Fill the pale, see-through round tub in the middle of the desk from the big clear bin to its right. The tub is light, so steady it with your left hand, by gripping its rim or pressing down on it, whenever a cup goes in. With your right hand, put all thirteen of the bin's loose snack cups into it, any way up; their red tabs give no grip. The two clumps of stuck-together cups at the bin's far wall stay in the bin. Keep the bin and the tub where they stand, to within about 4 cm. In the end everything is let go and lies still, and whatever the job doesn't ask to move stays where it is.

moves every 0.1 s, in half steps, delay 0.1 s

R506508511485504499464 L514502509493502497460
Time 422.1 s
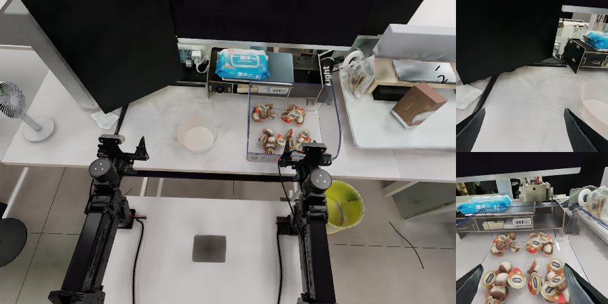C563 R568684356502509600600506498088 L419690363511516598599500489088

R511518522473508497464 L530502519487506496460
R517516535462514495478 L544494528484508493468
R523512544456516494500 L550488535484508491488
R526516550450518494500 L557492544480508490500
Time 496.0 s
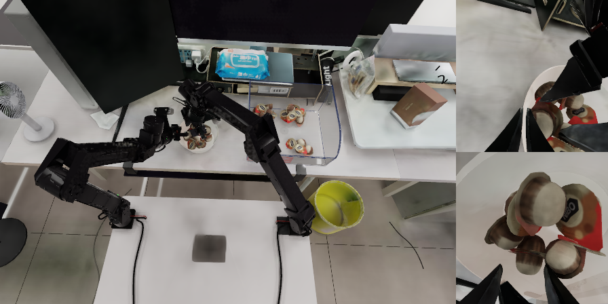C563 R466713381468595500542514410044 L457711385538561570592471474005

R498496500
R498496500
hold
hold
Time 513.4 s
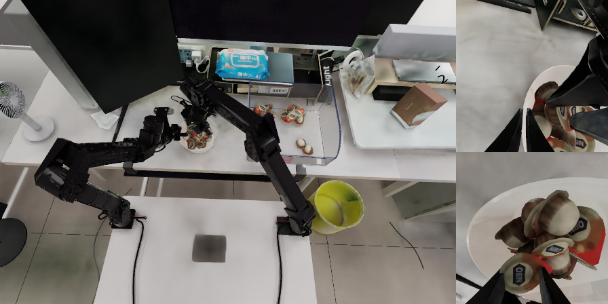C563 R468712382469595500563521425036 L457711385538561570592471474005

R496498499501500504509
R496492499
R494484501
R494484501
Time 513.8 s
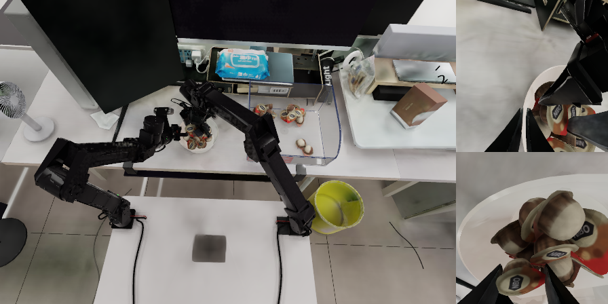C563 R468714381469595500563521425045 L457711385538561570592471474005

R496486501
R498492498
R500496498
hold
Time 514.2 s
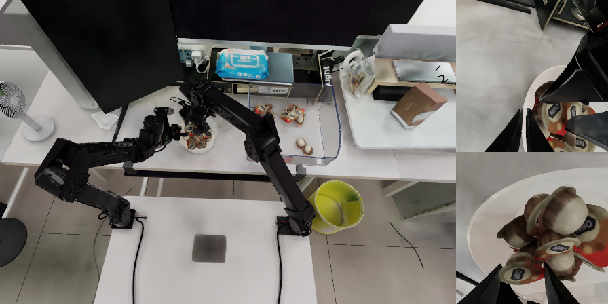C563 R467712382467594500562522425045 L457711385538561570592471474005

hold
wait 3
R518472498
R534444497
R564414496508482498500
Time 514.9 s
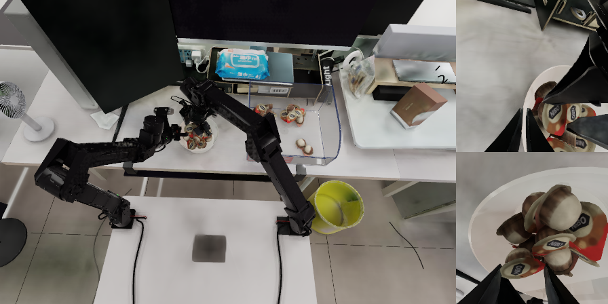C563 R469708381467594500562521424045 L457711385538561570592471474005

R587404495516466497500
R606410491521454494509
R616420489523450491509
R624434488520448488505
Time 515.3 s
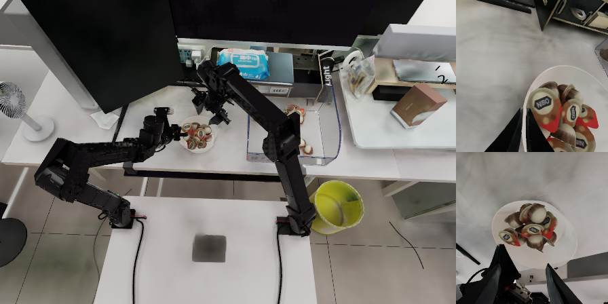C563 R491686380468595504579529447053 L457711385538561570592471474005

R630444489520446488500
R638460487519446484500
R642470486519446484500
R644490488515446483500
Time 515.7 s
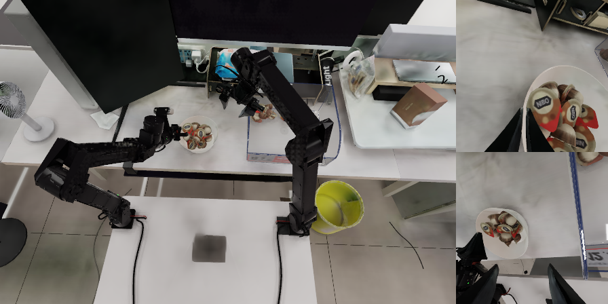C563 R515677378472596506592528473053 L457711385538561570592471474005

R646506488513446481500
R646522488510446480500
R644528488508446480500
R640542489506444480500
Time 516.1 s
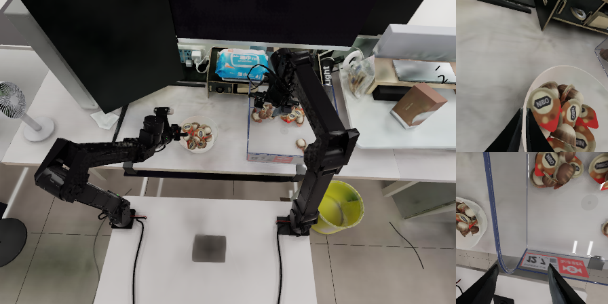C563 R544679376481598505598519503053 L457711385538561570592471474005

R636552488504444479500
R627564491502444479500
R623574494500444480500
R603586496498446482500
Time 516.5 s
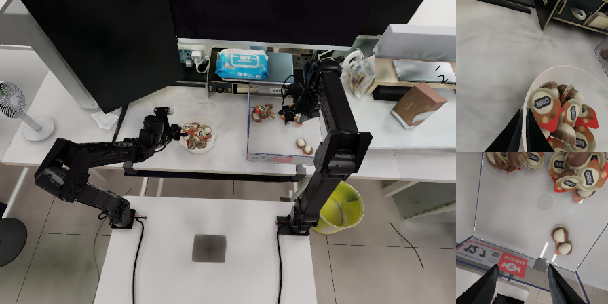C563 R572692373492600500593507537053 L457711385538561570592471474005

R585592498497450484500
R551584502498460488500
R529570504498468490500
R511540506499480494500
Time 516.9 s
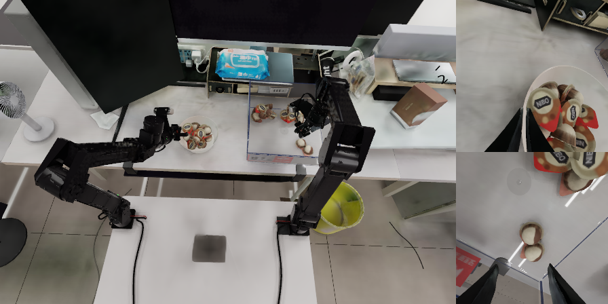C563 R581705372499600498583502555053 L457711385538561570592471474005

R505518505499492496500
R501508504
R500508500
R500508500
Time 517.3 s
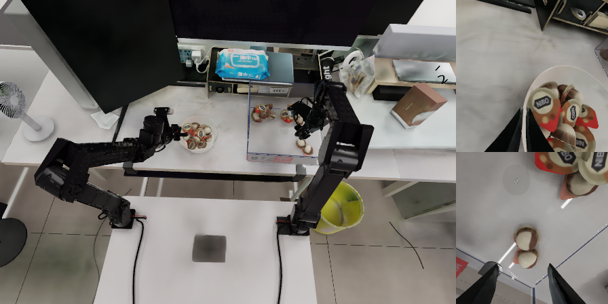C563 R581706373500600498581501558053 L457711385538561570592471474005

R500508500
R500506500
hold
hold
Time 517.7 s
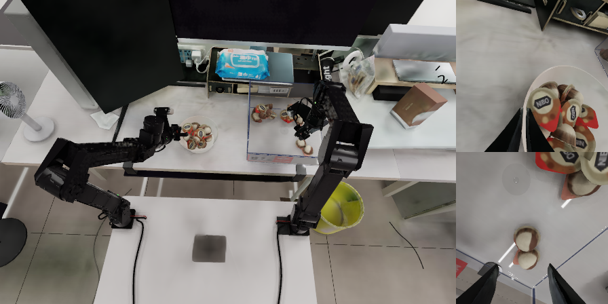C563 R581707373501600498581501558053 L457711385538561570592471474005

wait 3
R500526500500490500500
R498554500500480500500
R498562500500484500500
R499556504502492500500
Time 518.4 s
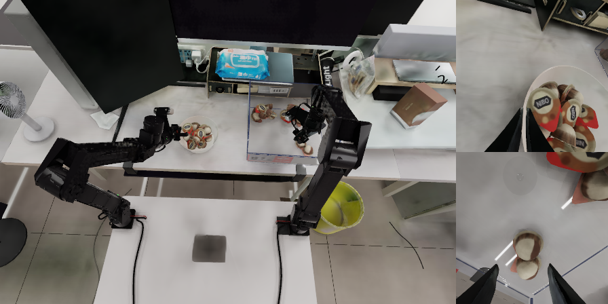C563 R581715372500600496576502565053 L457711385538561570592471474005

R501540506
R501530506
R501514504502500500460
R500506502502500500460
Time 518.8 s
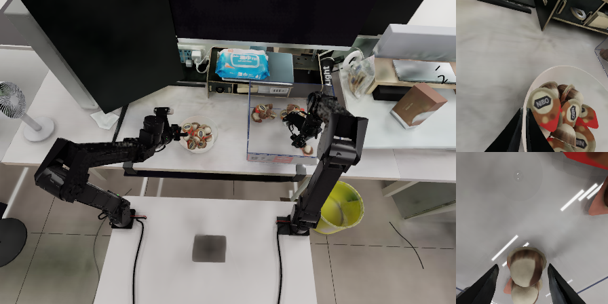C563 R581722372501600497576501565039 L457711385538561570592471474005

R500500500500500500474
R500500500500500500482
R500500500500500500482
R500498500500500500482
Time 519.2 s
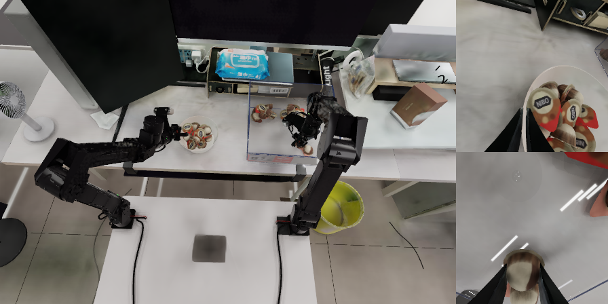C563 R581721373501600497576501565031 L457711385538561570592471474005

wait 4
R494470499
R490440500500500502490
R467408498500504508490
R448394494499508515490
R420394487498510519490
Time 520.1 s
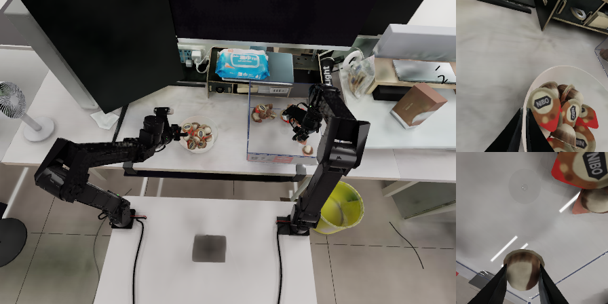C563 R576707374498600499576502566031 L457711385538561570592471474005

R407400486496510521490
R391412485494512522490
R385420486494514522490
R377434485496514519490
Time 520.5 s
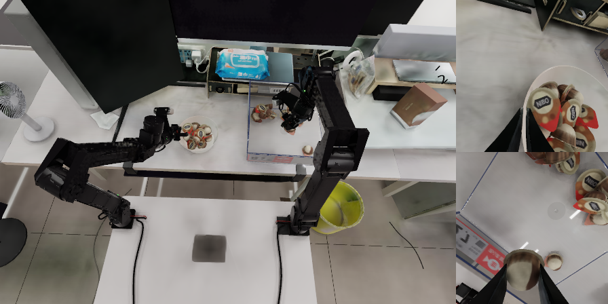C563 R557689373486599498577512562031 L457711385538561570592471474005

R373444486496514519490
R367458487496514519490
R363468488496514521490
R359490489496514521490
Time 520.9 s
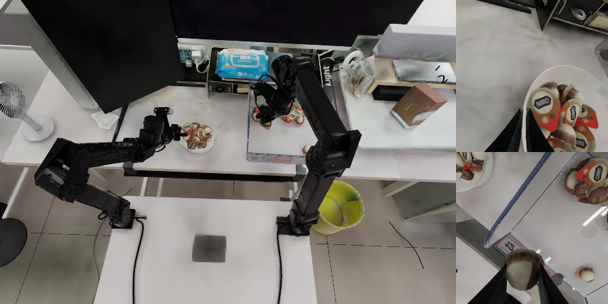C563 R531680370476597497579521558031 L457711385538561570592471474005

R358502493498516521490
R362524501498516521490
R366540502498516521490
R373558505498514521490
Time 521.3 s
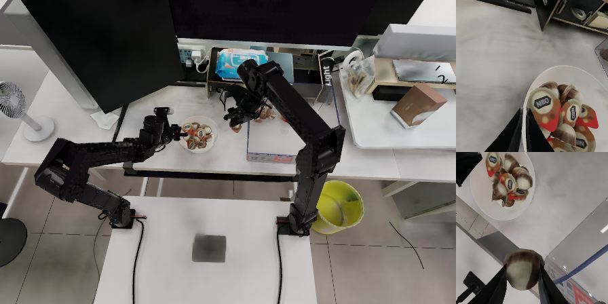C563 R505684368466594498580530552031 L457711385538561570592471474005

R375568506500514520490
R390570509500514520490
R400570511500512520490
R421560511501510516490
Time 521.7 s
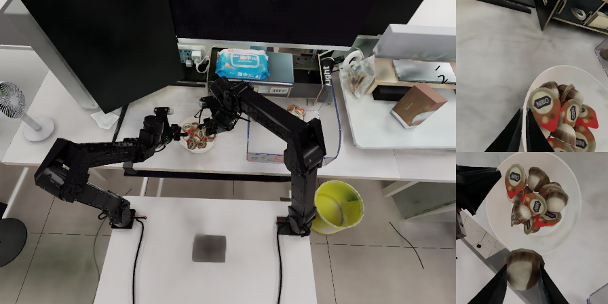C563 R485699368457590499580538547031 L457711385538561570592471474005

R437554510501508514490
R455538509502504510490
R467530509501502506490
R481514506501502504514
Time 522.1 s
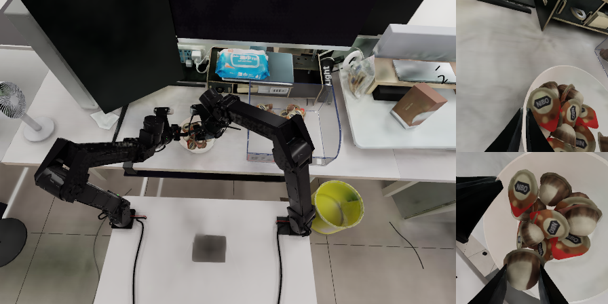C563 R476709369454589500579541545032 L457711385538561570592471474005

R489504504501502504513
R493498505503502504509
R494498503
R496498503
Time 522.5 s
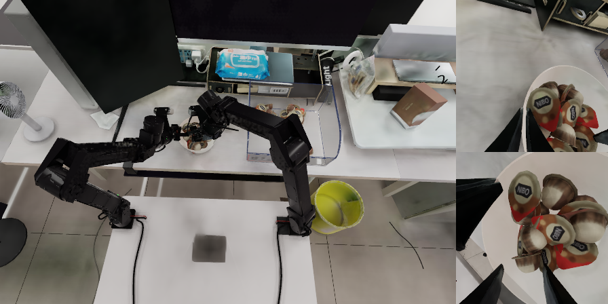C563 R476710369453588501579542545042 L457711385538561570592471474005

R496498503
R496498503
hold
hold
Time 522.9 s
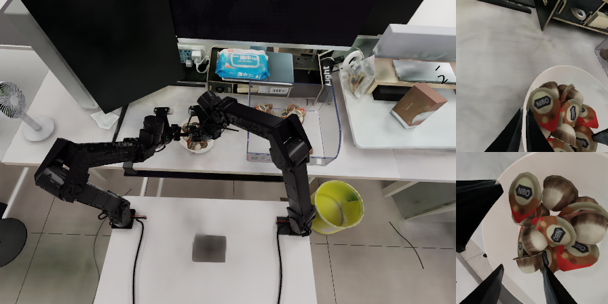C563 R475710369453588502579542544042 L457711385538561570592471474005

hold
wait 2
R518474500
R536448499
R567422499501498496500
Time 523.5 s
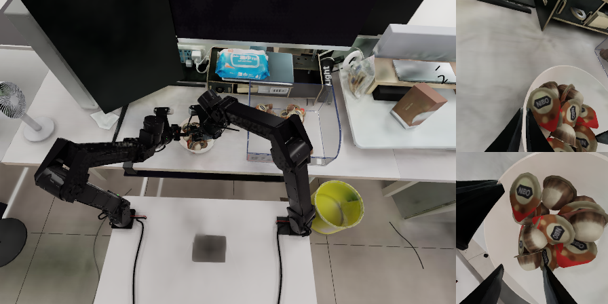C563 R478706369453588502580542543042 L457711385538561570592471474005

R583412498502492489500
R599412497501490485512
R611418495500490482512
R624430498500490478506
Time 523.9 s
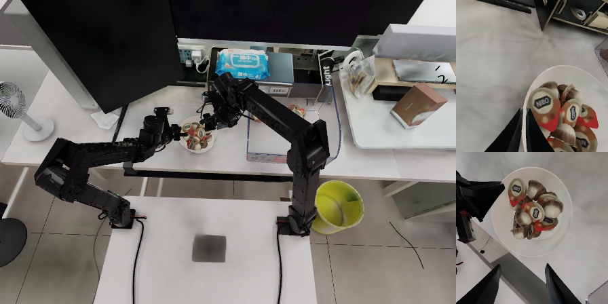C563 R498686371459591503581535547053 L457711385538561570592471474005

R628438499498490478500
R635458502495490476500
R641474503493488477500
R644496504491488475500
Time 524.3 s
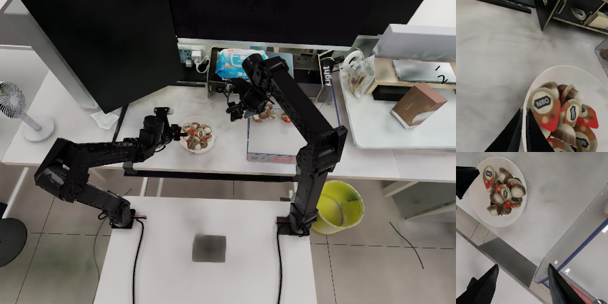C563 R520677373470595501583526550053 L457711385538561570592471474005

R644512504489488476500
R641530501486488472500
R638538499484488472500
R633548494482488471500
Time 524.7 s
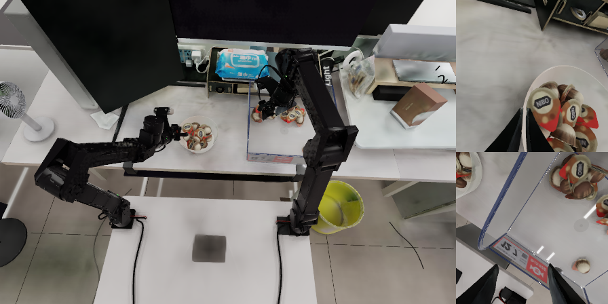C563 R551682375488599494584514552053 L457711385538561570592471474005

R630558489478488472500
R624568486476488470500
R619576483476490470500
R598582481476490472500
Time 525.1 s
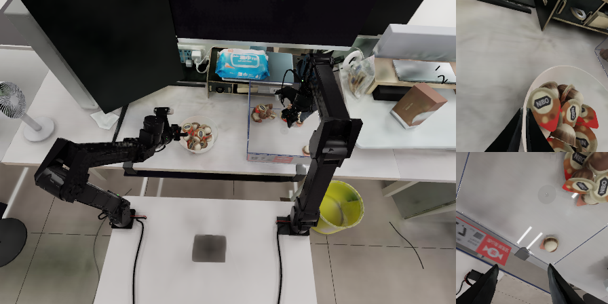C563 R572693373505598482584506555053 L457711385538561570592471474005

R582582480479490474500
R553568481482490481500
R535556483487492484500
R518530488492496491500
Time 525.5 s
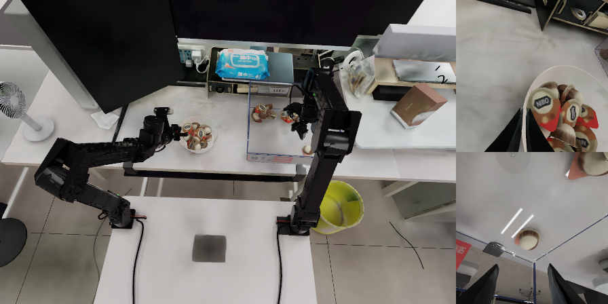C563 R583706370518594473581501558053 L457711385538561570592471474005

R509512494493498497500
R503502495
R502502491
R502500491
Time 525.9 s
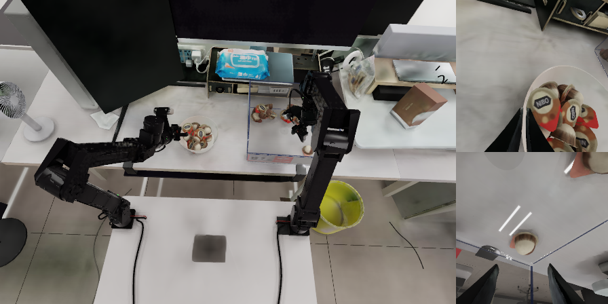C563 R584708370520594472581500558053 L457711385538561570592471474005

R502500491
R500500492
R501500496
hold
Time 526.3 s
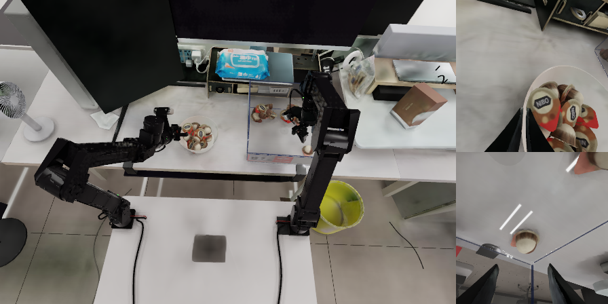C563 R584708369520594470581502559053 L457711385538561570592471474005

hold
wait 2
R504524489500490500500
R510548478500482500500
R513556481502484500500
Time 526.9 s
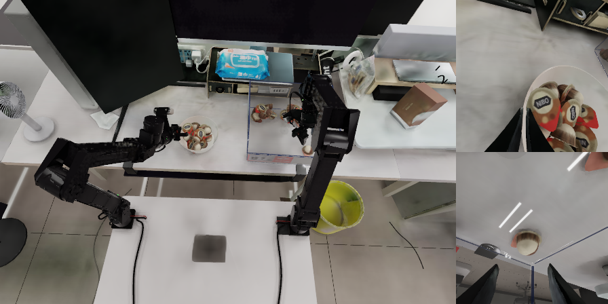C563 R585714365521593469577504564053 L457711385538561570592471474005

R515550493506492499500
R512538498506498499500
R508528500
R505514503504498499460
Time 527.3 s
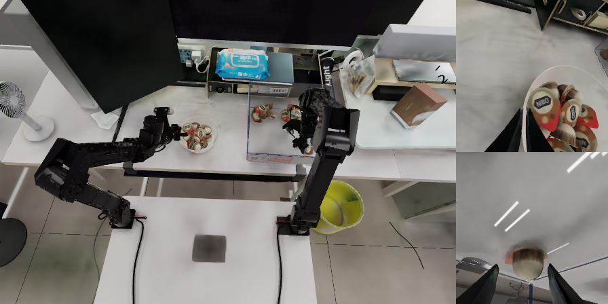C563 R587720364522593471576502565053 L457711385538561570592471474005

R500506502504498499460
R500502502502500500474
R500500502502500500483
R500500502502500500483
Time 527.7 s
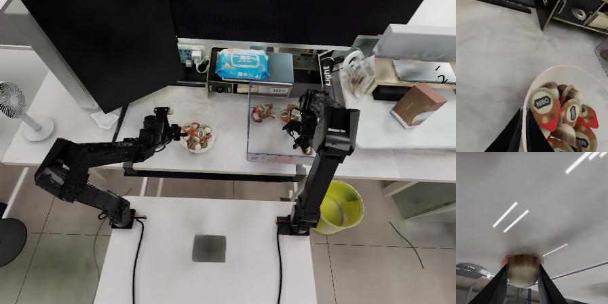C563 R587721364522593472575502566030 L457711385538561570592471474005

R500500502502500500483
hold
hold
hold
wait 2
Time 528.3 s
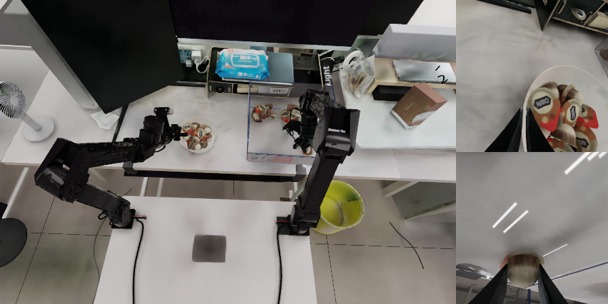C563 R587721365523593472575501566030 L457711385538561570592471474005

R487470509500502502490
R477442517503504504490
R451414522508512511490
R433400521514520518490
R412398521515526524490
